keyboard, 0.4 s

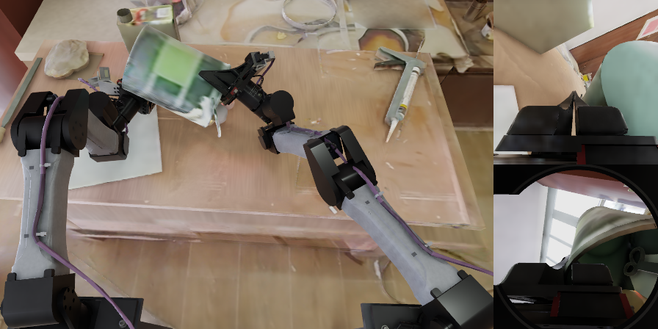R -103 539 549, -76 -50 40, -41 86 30, 6. L -247 660 631, 45 -5 89, 33 -92 -22, 0. Camera 759, -1 87 49, 100 1 0

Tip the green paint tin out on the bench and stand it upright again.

R> d11 r16 s3 i3 j3 x6 L> r5 q1 j2
